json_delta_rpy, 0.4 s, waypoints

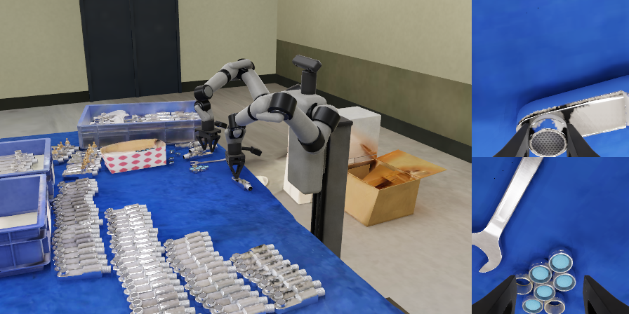R 340 -230 85, 0 0 -100, -53 85 0, 41. L 283 -33 30, -1 10 -99, 13 99 10, 22. Camera 910 1703 780, -32 -88 -34, -94 34 0

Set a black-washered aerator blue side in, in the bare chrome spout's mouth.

{"right": {"position": {"x": -0.7, "y": 0.4, "z": -0.2}, "rotation": {"roll": -0.1, "pitch": -0.1, "yaw": 0.1}}, "left": {"position": {"x": 0.7, "y": 0.0, "z": -2.1}, "rotation": {"roll": -0.1, "pitch": 0.8, "yaw": 0.5}, "grip": 0.42}}
